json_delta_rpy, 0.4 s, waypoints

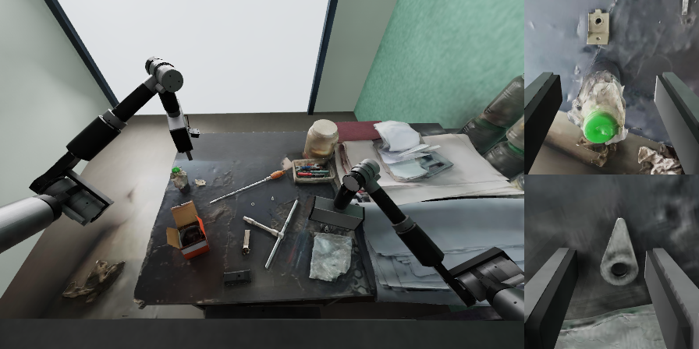R 469 -230 12, 0 0 -100, -27 -96 0, 28. L 666 262 206, 0 1 -100, -93 -36 0, 39. Base. Head 0 52. Camera 146 1 742, 62 0 -79, 0 -100 0

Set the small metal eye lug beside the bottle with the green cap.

{"right": {"position": {"x": -0.5, "y": -0.8, "z": 0.3}, "rotation": {"roll": -0.1, "pitch": 0.0, "yaw": -0.1}, "grip": 0.00}, "left": {"position": {"x": 0.0, "y": -0.1, "z": -0.1}, "rotation": {"roll": 0.0, "pitch": 0.1, "yaw": -0.1}, "grip": 0.46}, "head": {"pan": 0.0, "tilt": -0.1}}
